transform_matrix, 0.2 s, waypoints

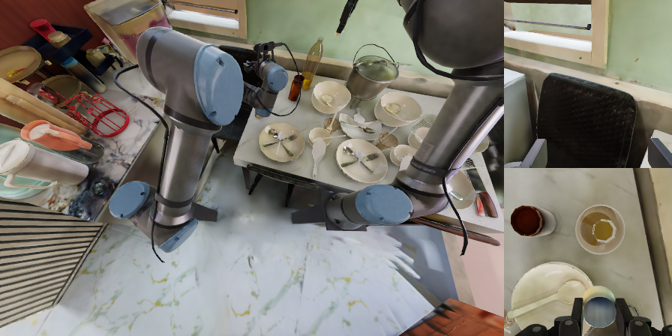R 738 -364 310, 0 0 -100, 87 -49 0, 31. L 711 6 188, 91 27 -32, 29 -96 0, 87. Camera -70 3 648, 38 2 -92, 2 -100 -1
right matrix: 0.493 0.870 0.003 0.738 0.870 -0.493 0.003 -0.364 0.004 0.001 -1.000 0.310; gripper: 0.031
left matrix: 0.303 0.285 0.910 0.711 0.091 -0.958 0.270 0.006 0.949 0.001 -0.316 0.188; gripper: 0.087

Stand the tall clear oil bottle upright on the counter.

right matrix: 0.493 0.870 0.003 0.738 0.870 -0.493 0.002 -0.365 0.003 0.001 -1.000 0.309; gripper: 0.018
left matrix: 0.316 0.244 0.917 0.710 0.069 -0.970 0.235 -0.011 0.946 -0.011 -0.323 0.184; gripper: 0.088
